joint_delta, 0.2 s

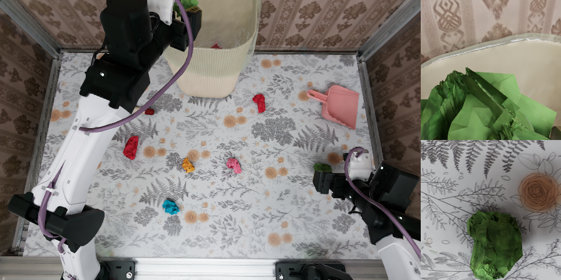R joints -19 71 40 -29 -10 -16, 287 -375 87, 51 -1 -86, 0 -100 1, 89. L joints -21 129 135 -18 2 0, 614 52 350, 89 -40 -23, -41 -91 0, 54. Camera 214 -14 750, 25 0 -97, 1 -100 0

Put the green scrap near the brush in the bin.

R499498500492499501501 L499495499505504504460
